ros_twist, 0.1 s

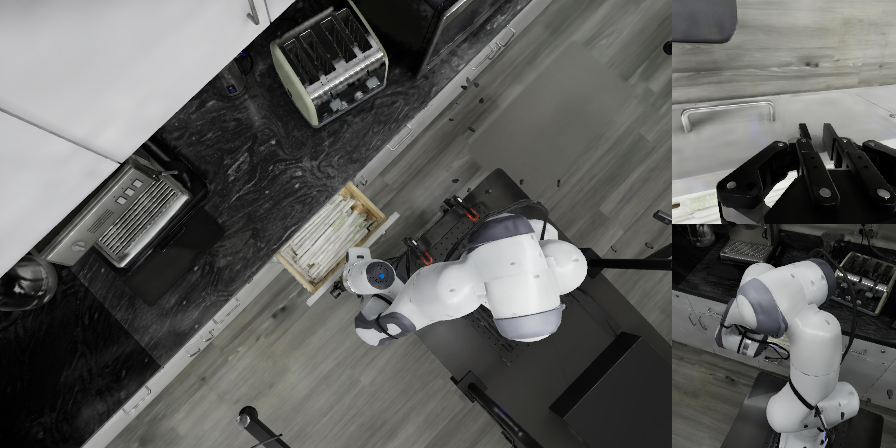R 287 353 -60, 13 26 -96, -2 97 26, 20. Camera 342 318 1239, 7 -6 -100, -70 -72 0

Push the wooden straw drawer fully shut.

twist: {linear: {x: 0.140, y: 0.004, z: -0.003}, angular: {x: -0.01, y: -0.26, z: -0.08}}
gripper: {position: 0.019}
